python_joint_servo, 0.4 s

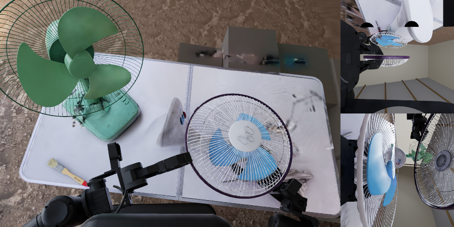R joints 22 -17 -14 -69 -25 -44 68, 334 -279 71, 71 71 -6, 71 -70 9, 85. L joints 15 44 -35 -132 109 18 -2, 258 -77 255, 33 -94 1, -1 1 100, 16. Camera 140 -13 864, 38 -3 -92, 0 -100 3
right.servo_j([0.391, -0.301, -0.252, -1.204, -0.435, -0.770, 1.187])
right.gripper.move(0.085)
left.servo_j([0.260, 0.762, -0.606, -2.298, 1.906, 0.313, -0.043])
left.gripper.move(0.016)

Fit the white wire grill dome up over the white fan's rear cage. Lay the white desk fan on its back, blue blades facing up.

right.servo_j([0.379, -0.339, -0.183, -1.167, -0.476, -0.812, 1.165])
right.gripper.move(0.045)
left.servo_j([0.239, 0.730, -0.617, -2.287, 1.909, 0.325, -0.005])
left.gripper.move(0.000)
